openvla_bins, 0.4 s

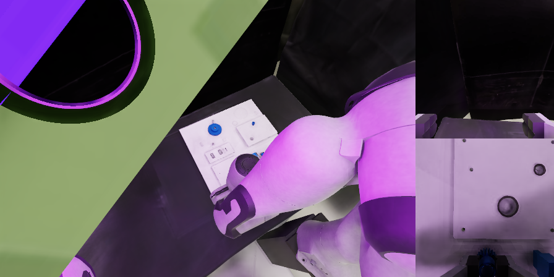R 104 196 779, 0 46 89, 89 -40 21, 14. L -303 43 337, -48 -37 79, 83 -48 28, 78. Camera 813, 0 -46 -89

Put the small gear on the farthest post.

128 119 118 128 128 128 24 128 128 128 128 128 128 255
